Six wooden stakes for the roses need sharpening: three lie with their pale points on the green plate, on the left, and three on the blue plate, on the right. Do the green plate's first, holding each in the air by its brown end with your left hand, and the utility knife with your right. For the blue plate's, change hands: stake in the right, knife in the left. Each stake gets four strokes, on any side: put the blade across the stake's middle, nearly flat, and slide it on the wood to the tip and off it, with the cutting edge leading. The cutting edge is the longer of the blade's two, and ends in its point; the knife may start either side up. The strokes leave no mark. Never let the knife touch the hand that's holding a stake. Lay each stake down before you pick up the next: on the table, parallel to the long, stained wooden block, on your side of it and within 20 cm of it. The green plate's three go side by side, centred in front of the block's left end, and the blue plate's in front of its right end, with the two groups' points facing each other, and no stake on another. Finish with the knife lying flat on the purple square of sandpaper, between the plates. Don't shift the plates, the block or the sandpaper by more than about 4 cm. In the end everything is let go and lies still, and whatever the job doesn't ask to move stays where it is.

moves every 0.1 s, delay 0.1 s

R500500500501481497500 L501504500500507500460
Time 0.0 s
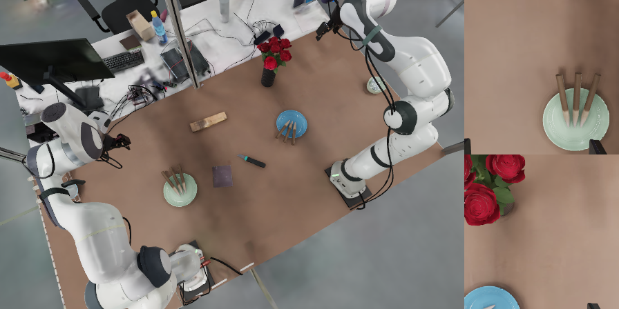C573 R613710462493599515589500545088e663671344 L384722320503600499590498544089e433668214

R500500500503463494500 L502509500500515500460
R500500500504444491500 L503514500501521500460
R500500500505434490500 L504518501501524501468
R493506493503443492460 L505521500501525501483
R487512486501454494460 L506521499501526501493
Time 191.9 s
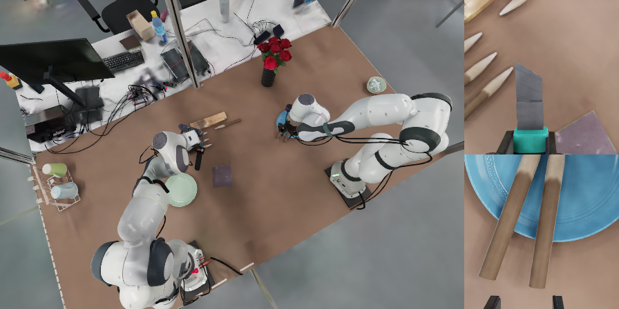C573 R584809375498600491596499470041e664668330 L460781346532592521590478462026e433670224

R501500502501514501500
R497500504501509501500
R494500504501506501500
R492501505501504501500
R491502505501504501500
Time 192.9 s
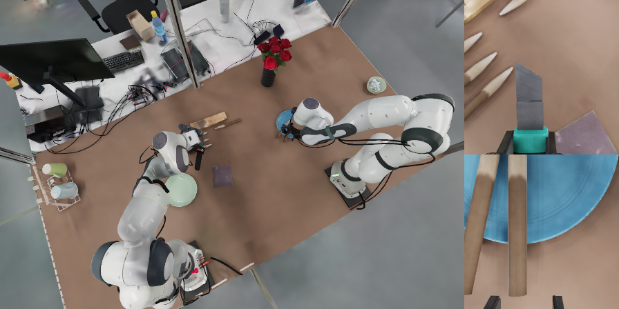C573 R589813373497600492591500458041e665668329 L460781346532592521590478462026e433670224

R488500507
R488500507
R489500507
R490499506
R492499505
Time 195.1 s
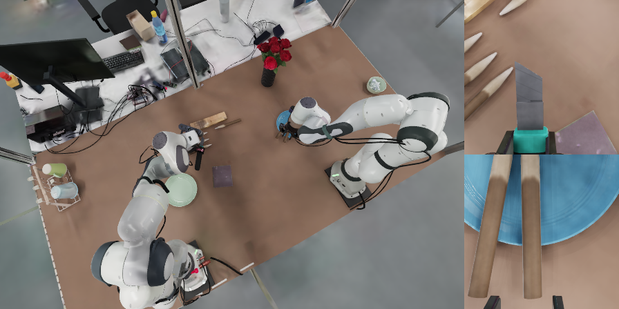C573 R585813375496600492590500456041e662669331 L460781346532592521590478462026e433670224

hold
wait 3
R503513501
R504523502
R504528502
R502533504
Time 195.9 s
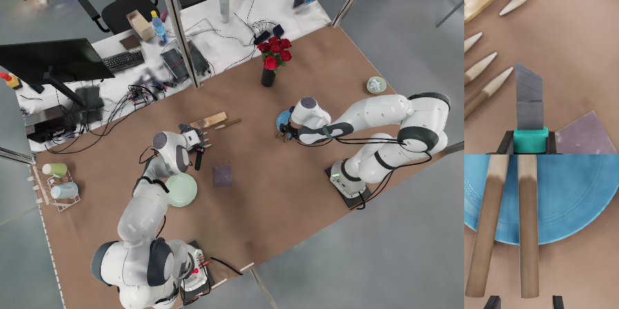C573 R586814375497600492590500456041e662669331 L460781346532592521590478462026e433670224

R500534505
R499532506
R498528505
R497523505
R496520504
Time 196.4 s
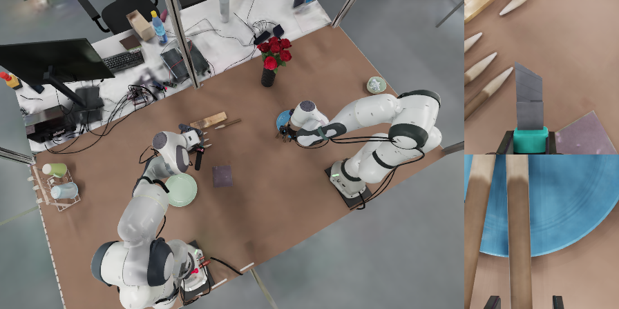C573 R588822375497600492589499455041e656670334 L460781346532592521590478462026e433670224

R496519504
R495519504
R495520503
R495518503
R495516503
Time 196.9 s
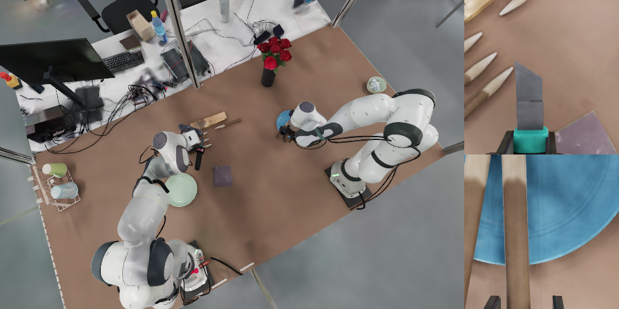C573 R588825375497600492589499455041e653671335 L460781346532592521590478462026e433670224

R494513503
R494511503
R494510503
R494510503
R495509503
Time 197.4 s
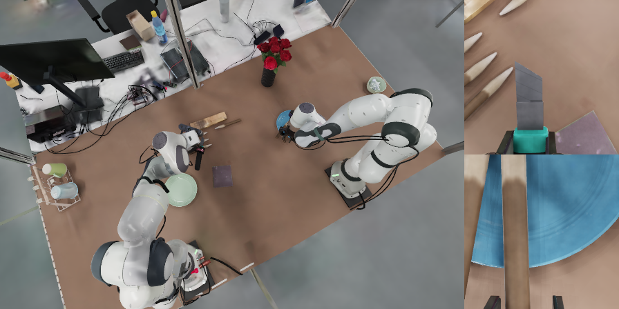C573 R588826375496600492589500455041e651671336 L460781346532592521590478462026e433670224

R496508502
R496504502
R497501501
R498499500
R499498499
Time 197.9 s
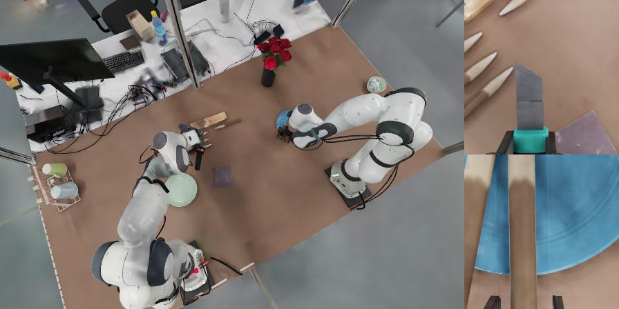C573 R587829376496600492590500456041e648673338 L460781346532592521590478462026e433670224

R500497498
R501498498
R501498498
R501498499
R501498499
R502498499
R502498499
R502498499
R502498499
R502498499
R502498499
R502498499
R502498499
R502498499
R502499499499500500460
R502500499499500500460
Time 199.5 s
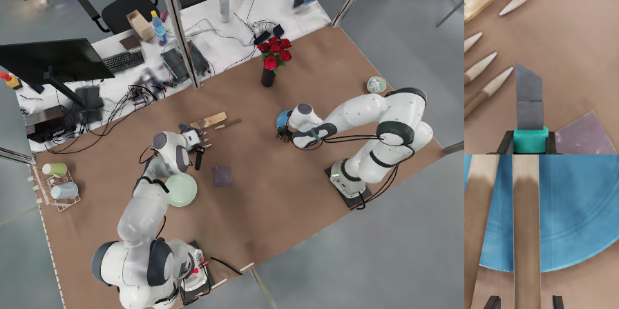C573 R586829376496600493590500456040e648672338 L460781346532592521590477462026e433670224

R502500499499500500461
R502500500499499500478
R501500500500499499482
R501500500500499499482
R500500500500500500482
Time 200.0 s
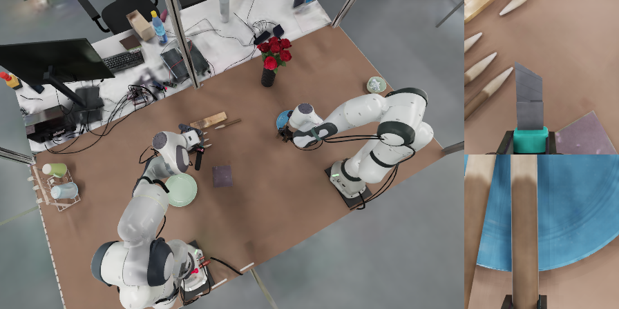C573 R587828376496600492590500456018e649672337 L460781346532592521590477462026e433670224

R500501501
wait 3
R500484501
R500468501
R495456501501492499490
R491449502503485499490
R481453503504479499490
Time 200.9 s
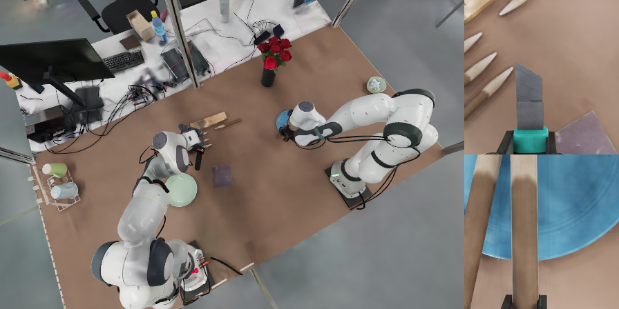C573 R586822375497600491592499461018e654671335 L460781346532592521590477462026e433670224

R473460504505476499490
R463472504505474499490
R457481504505473499490
R452490505505474500490
R450497506505474502490
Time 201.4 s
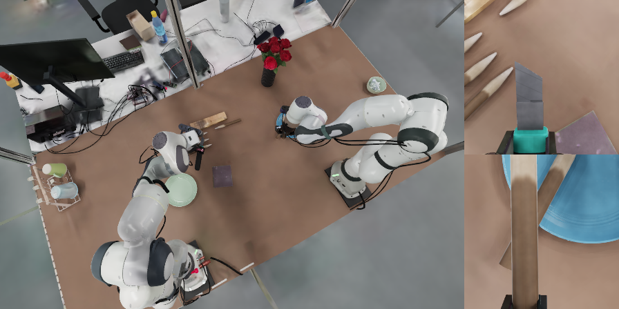C573 R577807374497600495599502490018e661669330 L460781346532592521590477462026e433670224

R448504507504477507490
R446508507503479512490
R443510504501482517490
R443510501499483519490
R443509496499483519490
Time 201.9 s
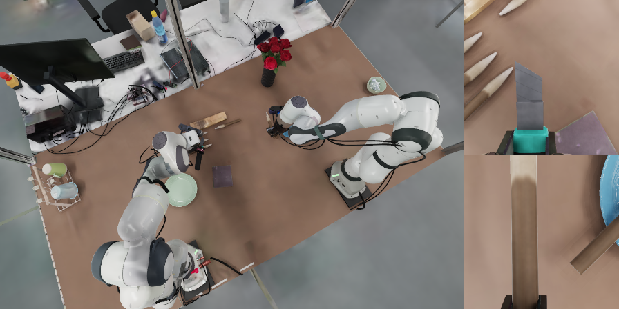C573 R562805374484599495597517519018e656670332 L460781346532592521590477462026e433670224

R444508493498483519490
R444507489497483519490
R446506487496483519490
R449506484495484518490
R452506483494484517490
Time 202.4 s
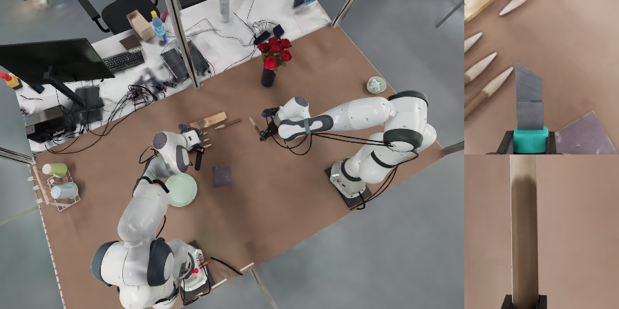C573 R546804367461591483582542539018e649671333 L460781346532592521590477462026e433670224

R457505478492484517490
R459504475490484517490
R462503472489484516490
R464503471488483515490
R465502470487483515490
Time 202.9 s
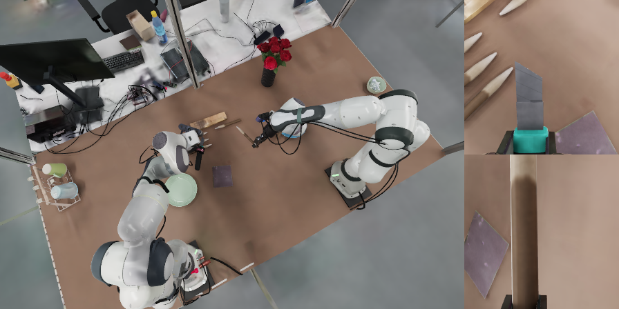C573 R534803356448577464560563550018e643674336 L460781346532592521590477462026e433670224

R465501470486484515490
R465499472485484514490
R464498474485484513490
R470501485488489509490
R470499490488489508490
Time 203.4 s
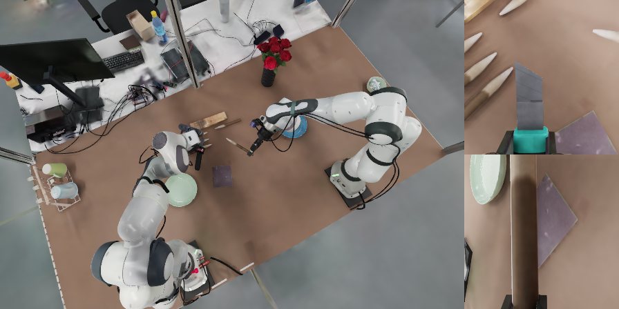C573 R526798342447560440534580549018e638677341 L460781346532592521590477462026e433670224

R471496491486488508490
R473492495484485509490
R475492500483483509490
R478495507486485506490
R479498510489489504490
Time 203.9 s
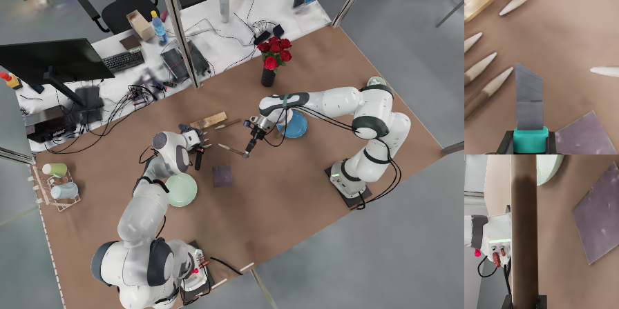C573 R519790337452541422515591538018e631683348 L460781346532592521590477462026e433670224

R483504509494493501490
R488508506497496500490
R493511503498497498490
R496512502499498498490
R498512503499498497490
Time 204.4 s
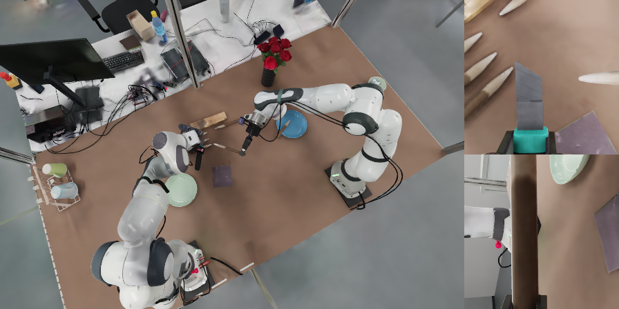C573 R515787338456534417509594533018e627688354 L460781346532592521590477462026e433670224

R498513504499498497490
R497512505498499497490
R496509504
R497505502
hold
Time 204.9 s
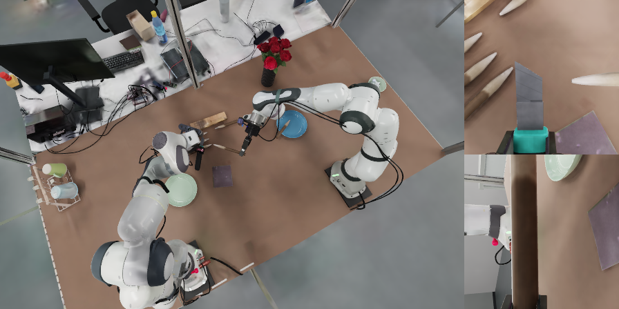C573 R514791340458534416510594532018e625691356 L460781346532592521590477462026e433670224

R500498499
R501496499
R502496499
R503497499
R503498499
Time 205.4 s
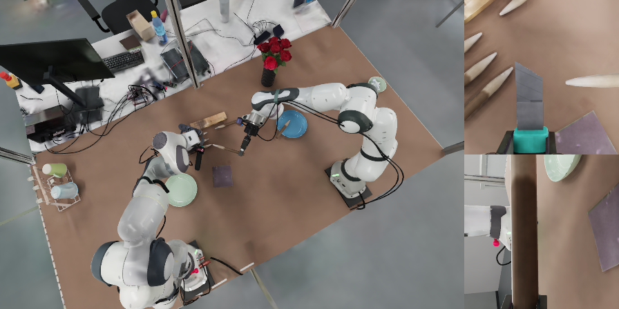C573 R513791340458533415510594532018e625692357 L460781346532592521590477462026e433670224

R503498499
R503498499
R503498499
R503499499
R503500499
R504501499
R503502499
R502502499
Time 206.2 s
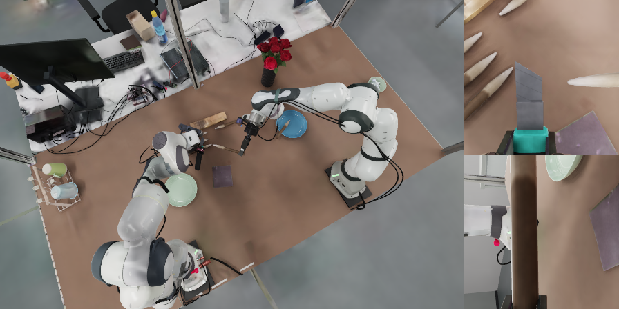C573 R514790339458533415510594532018e625691356 L460781346532592521590477462026e433670224

hold
hold
hold
L514499496
L528498491498500501490
L533498488497501502490
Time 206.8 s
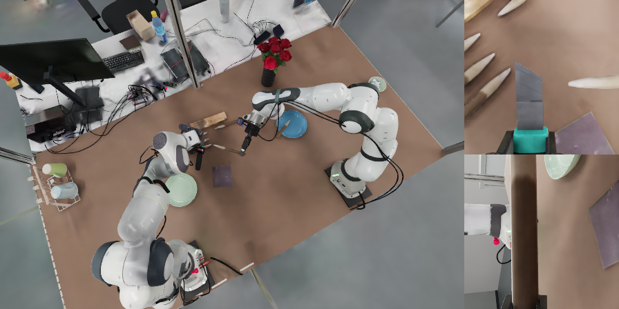C573 R514790339459534415511594532018e625691356 L462781346534592521589476462026e434670224

L536500485496501505490
L534502484496500507490
L536502484496499508490
L525502488497498508490
L526504489497497509490
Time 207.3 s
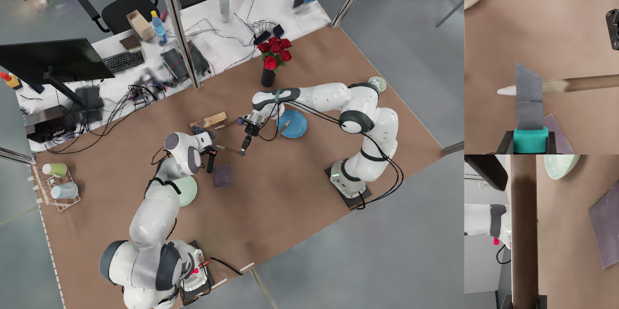C573 R514790339458534415511594532018e625691356 L479780341538591517587471459026e440670223

L528506489496496509490
L535507488495496508490e543504494
L523507492496496508490
L522513494496496508490
L521517496495496508490
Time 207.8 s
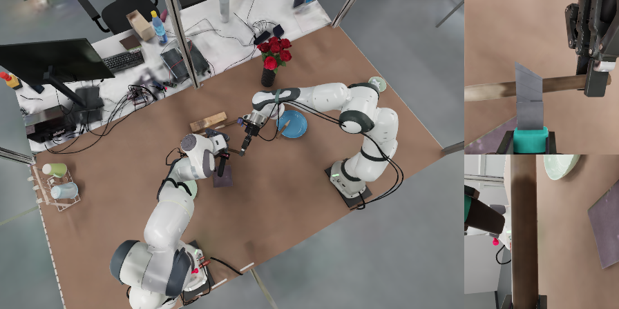C573 R514790339458534416511594532018e625691356 L493780336536592514587472459026e447670221

L518518497496497508490
L509521502497497509490
L501523507498497509490
L495522509499498508490
L493521510499499507490
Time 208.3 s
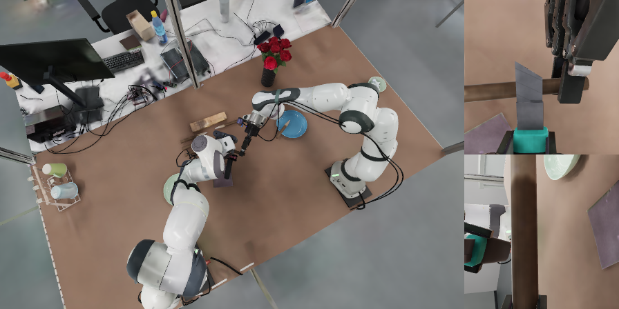C573 R514790339458534416511594532018e625691356 L501784334534593511588472462026e458672221

L493520509499499506490
L495518508499499505490
L495517508499499505490
L496517508499500505490
L496517508499500505490
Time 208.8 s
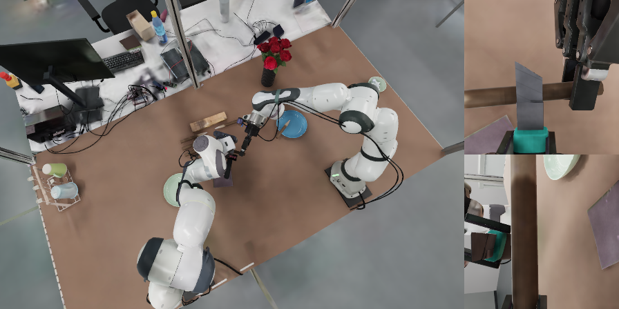C573 R514790339458534416511594533018e625691356 L500787336533594511589473462026e463674222

L496517508499500505490
L496518508499499505490
L497518508499499505490
L497518508499499505490
L497518508499500505490
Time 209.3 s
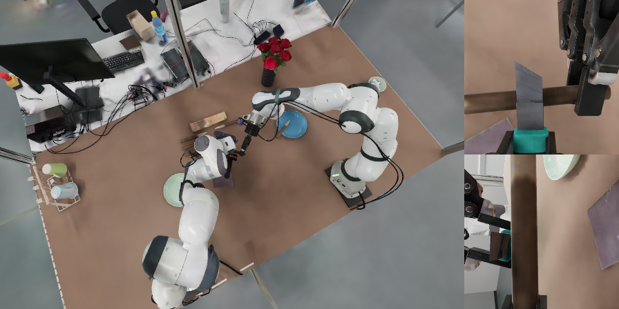C573 R514790339458534416511594533018e625691356 L501790337533594511589473463026e466675223

L496519508499500505490
L496519508499500505490
L496517507499500504490
R500500500 L500500500500500500490
R500500500500500500490 L500500500
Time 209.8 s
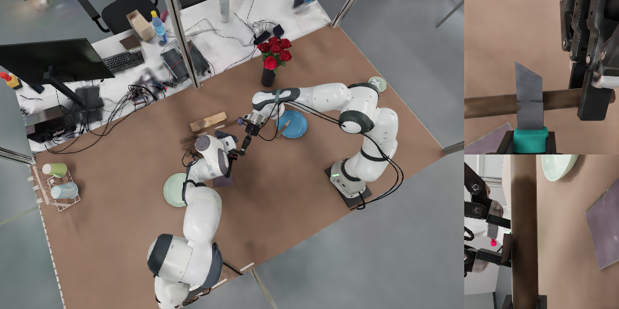C573 R514791340458534416511594533018e625691356 L501792338533594512589474462026e468676224

hold
hold
L499496498
L499492496
L495492493
L492492489
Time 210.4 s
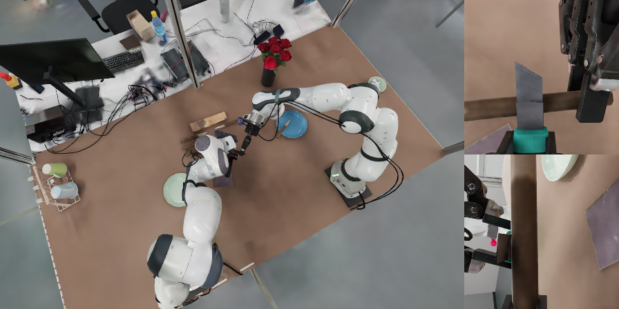C573 R514791340458534416511594533018e625691356 L501791338533594512589474462026e468676224

L488499486
L486505484
L488509487
L492511491
L495511495
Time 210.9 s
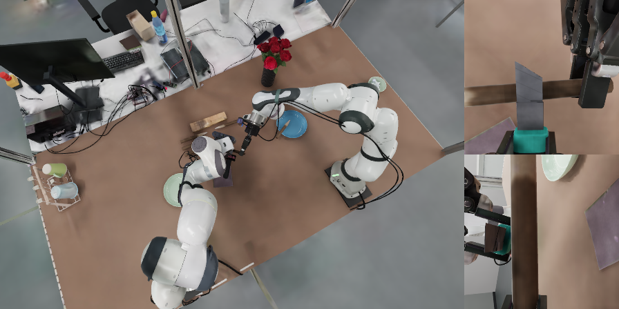C573 R514791340458534416511594533018e625691356 L499790336534593512588472462026e465674223

L497511498
L497511500
L497512501
L497513502
L496515503
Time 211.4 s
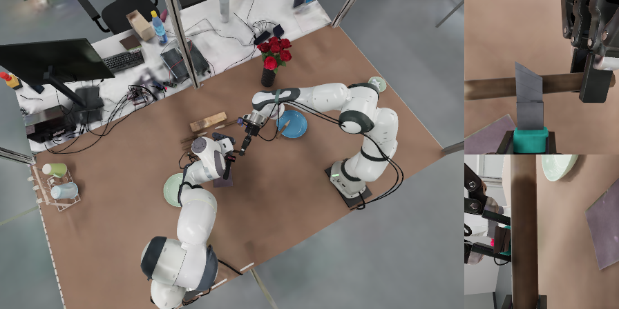C573 R514791340458534416511594533018e625691356 L499791335535593511588472462026e465675223

L496516504
L495517504501499503490
L494518505501499504490
L494519506501499504490
L494520506500499505490
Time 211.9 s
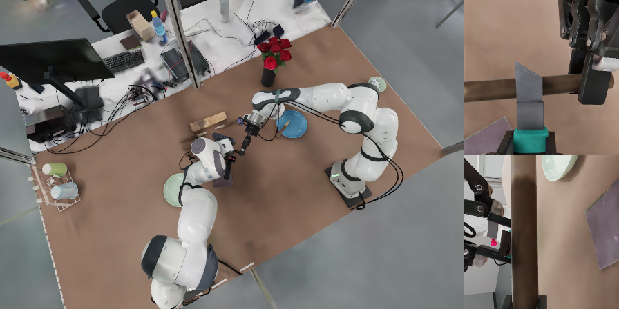C573 R514791340458534416511594533018e625691356 L500792335537592511587470462026e465675224

L494520506500499505490
L500500500500500500490
R500500500 L500500500
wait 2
L496503502
L493506504
L482506508
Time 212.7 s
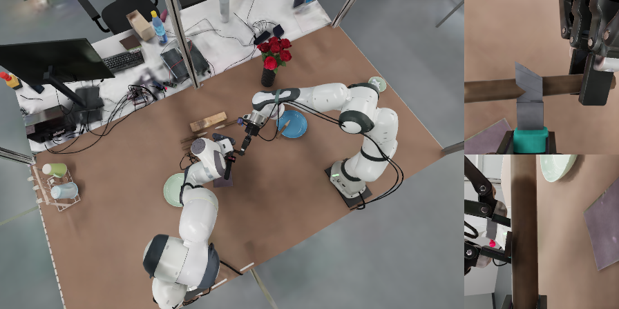C573 R514791340458535416511594533018e625691356 L500793336537592511587469462026e466675224

L472508511
L462510514
L456511516
L465511514
L465513516
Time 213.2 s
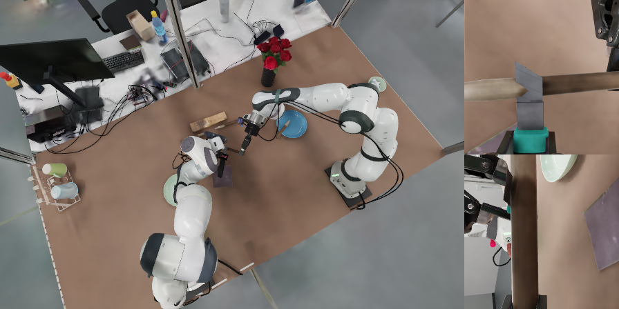C573 R514791340458535416511594533018e625691356 L489793339539591512586468461026e464675227

L464516518499500503490
L469518517499500504490
L464518518498500504490
L460517519498500504490
L466515517498500504490
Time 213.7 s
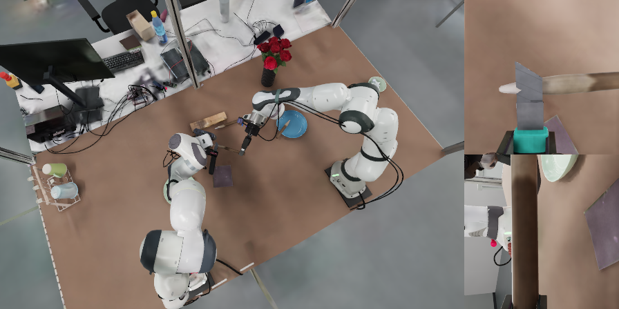C573 R514791340458534416511594533018e625691356 L477794343540591513586467461026e463677231

L472501509498500504490
L481486500498500504490
L490485497498500504490e501497493
L508486489498500503490e499494485
L525489483497499502490
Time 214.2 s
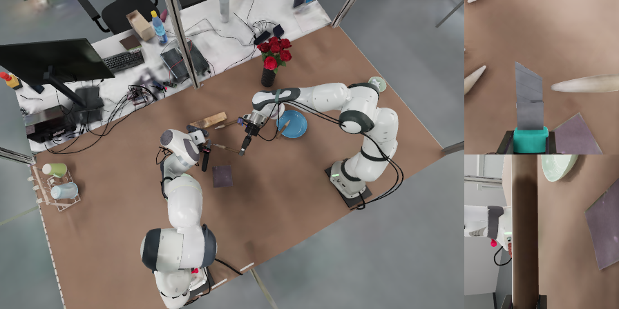C573 R514791340458534416511594533018e625691356 L469791347539591514586469460026e463677232

L536492478496499502490
L541497475497498502490
L540501476497498501490
L536504478498498501490
L532507480498498501490
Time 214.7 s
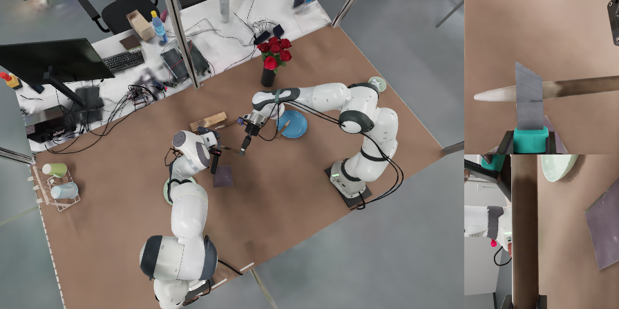C573 R514791340458534416511594533018e625691356 L486788341539591512586469459026e464675226

L527508483498498502490
L524508486498497502490
L520507488498497502490
L515507491499497501490
L508509495499497501490
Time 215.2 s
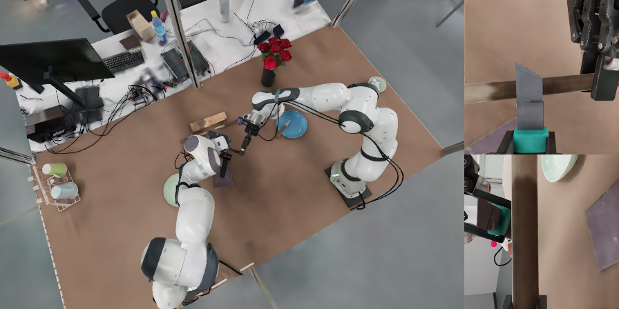C573 R514791340458534416511594533018e625691356 L496789337538592511586469459026e465675223

L503512498499497501490
L501513500499497501490
L499514502499497501490
L497515503499497502490
L495515504499498503490
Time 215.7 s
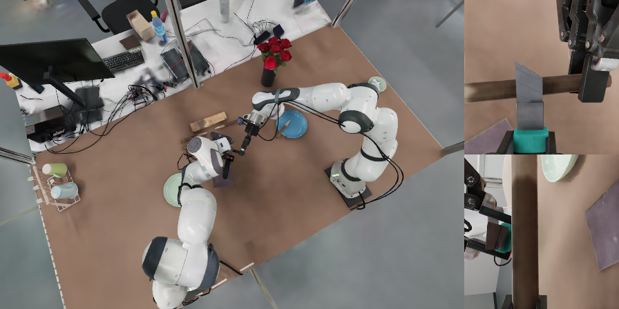C573 R514791340458534416511594533018e625691356 L498791336539591511586468460026e466675223

L495516505500498503490
L495517505500499503490
L495517506500499504490
L494518506500499505490
L494516506500499505490
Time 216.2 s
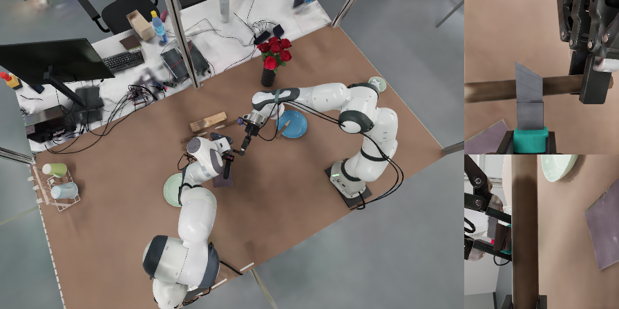C573 R514791340458534416511594533018e625691356 L499792336541591511586466461026e466675224

L494515506500499505490
L495513506500499504490
L495512507501499504490
L495511507501499504490
L495511506500499504490
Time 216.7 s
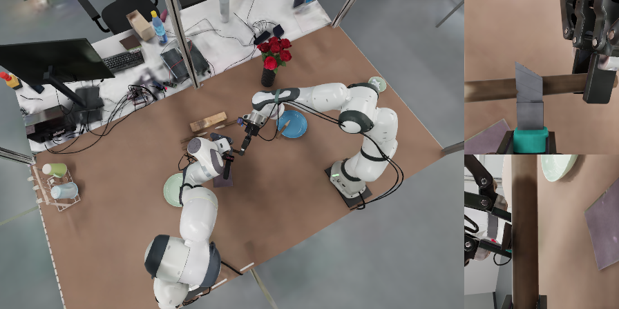C573 R514791340458534416511594533018e625691356 L499793336540591511586466461026e467676225

L495511506500499504490
R500500500 L500500500500500500490
R500500500 L500500500
L500498499
L500498498
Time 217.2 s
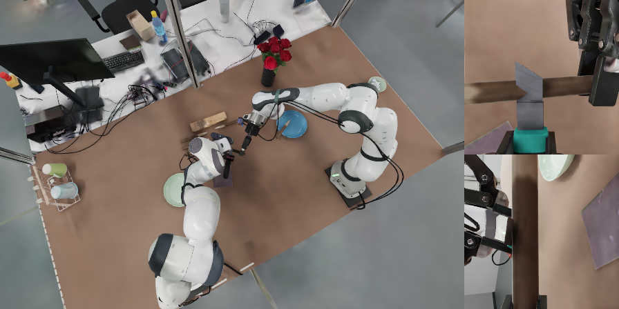C573 R515792341458535416512594533018e625691357 L499795337539591511587468462026e469677225

L500498498
L500498498
L501500498
L501501499
L491502502
L480503506
L467505510
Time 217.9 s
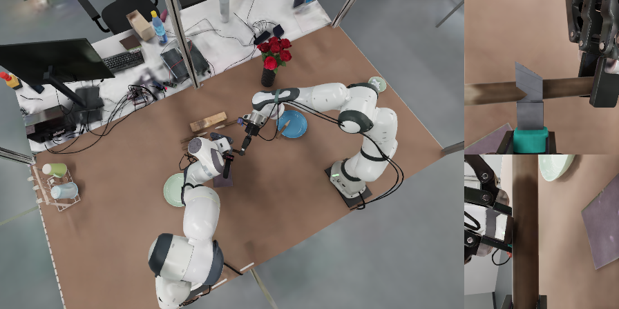C573 R514792341458535416511594533018e625691357 L497795338540591512586467461026e469677226

L459507513
L468506511
L468507512
L468508513
L472508511
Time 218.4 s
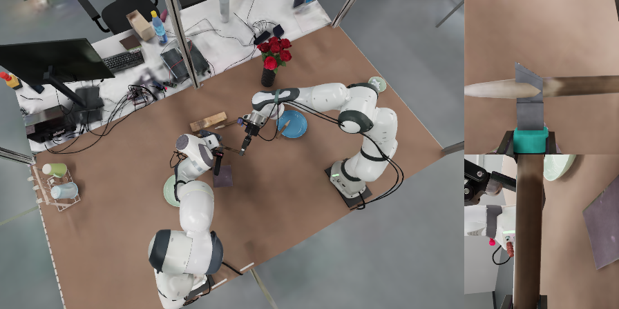C573 R514792340458535416511594533019e625691357 L484796342540591512586467461026e468678231

L467508512
L463507513
L468506511
L476490502
L486473493
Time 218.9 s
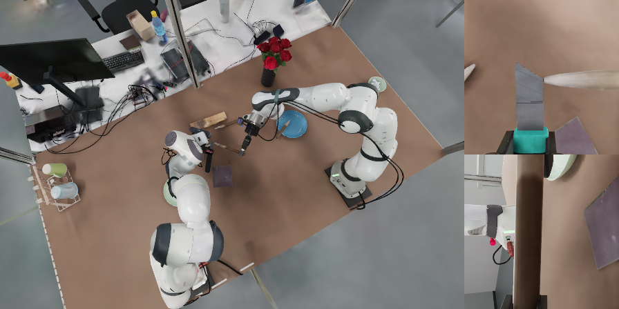C573 R514792340458534416511594533019e625691357 L471799347539591512587467462026e469681236

R501501502 L496469490e487485481
R501502502 L514469483e486482473
R501502502 L531473476
R501502502 L543477471498500497490
R501502502 L548484468497499497490
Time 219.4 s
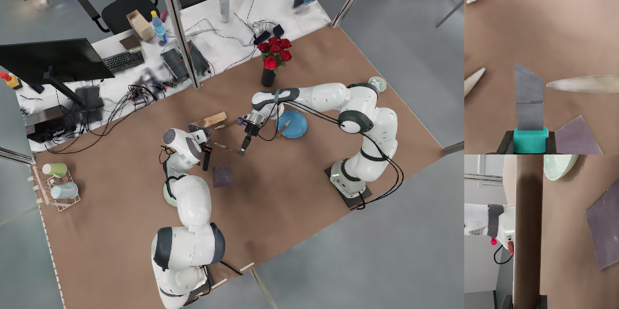C573 R514791340458534416510594533019e625691357 L473792347537592513587471460026e470680232

R501502502 L548489467498499497490
R501502501 L544493469497498496490
L540496471497498496490
L534498474497498496490
L529498477497498497490
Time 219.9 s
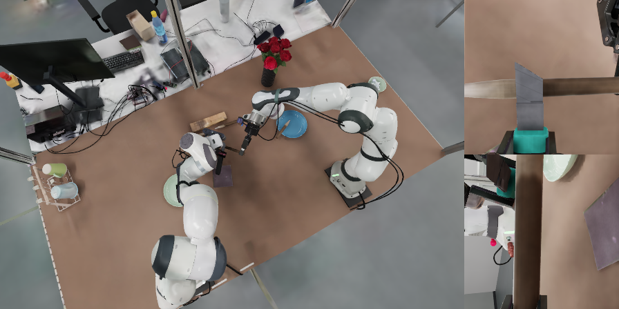C573 R514791341458534416511594533019e625691357 L489792341537592513587471460026e471678226

L525498479498498496490
L521497482498498496490
L514500485498498496490
L510502488497498495490
L506503491497498495490
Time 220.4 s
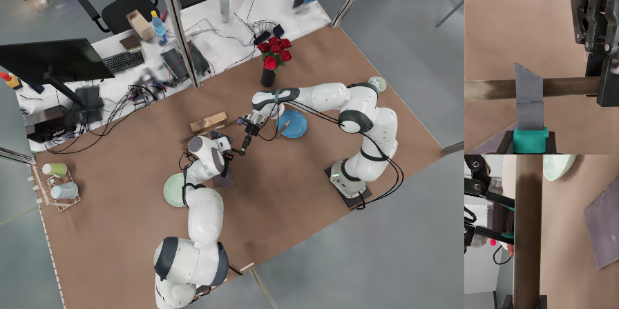C573 R515792340458534416511594533019e625691357 L497793338536592512587471459026e473678224

L504504493498498496490
L503503494498498496490
L503503495499499497490
L502503496
L502504497
